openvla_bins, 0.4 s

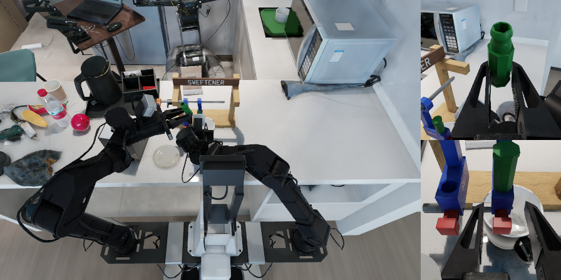R -42 -57 932, -1 -60 80, 100 0 1, 36. L -71 -79 687, 92 -38 13, 39 78 -49, 18. Camera 904, 1 -55 -84

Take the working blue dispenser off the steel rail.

128 122 136 128 128 128 90 128 128 128 128 128 128 0
